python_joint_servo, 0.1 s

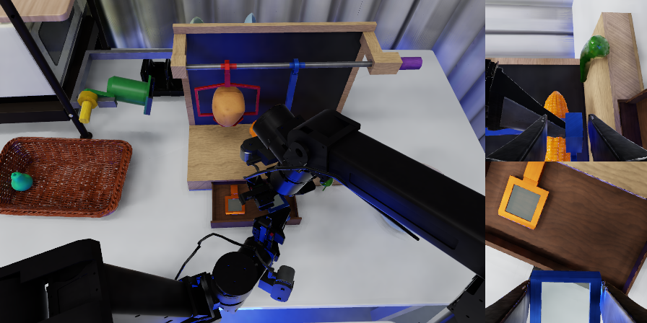R joints 36 98 82 -60 -1 12, 294 -86 119, 16 15 -98, 41 -91 -8, 43. L joints -69 110 41 62 -32 85, 251 -103 120, 78 -61 -11, -12 3 -99, 27. Camera -4 -4 699, 55 -4 -84, -3 -100 3
right.servo_j([0.628, 1.715, 1.424, -1.046, -0.024, 0.211])
right.gripper.move(0.043)
left.servo_j([-1.207, 1.923, 0.722, 1.089, -0.552, 1.482])
left.gripper.move(0.027)

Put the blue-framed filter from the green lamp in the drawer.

right.servo_j([0.628, 1.715, 1.424, -1.046, -0.024, 0.208])
right.gripper.move(0.031)
left.servo_j([-1.216, 1.911, 0.702, 1.093, -0.563, 1.481])
left.gripper.move(0.028)
